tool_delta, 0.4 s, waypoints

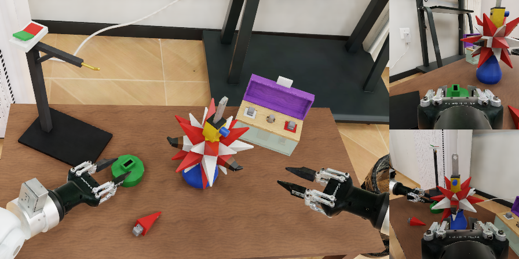R 295 674 425, -78 35 52, 55 0 83, 36. L -35 798 489, 65 26 71, 73 1 -68, 44. Camera 1130, 13 79 60, 99 -16 0

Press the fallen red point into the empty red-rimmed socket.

R500500500500500500499 L469612427500464499501
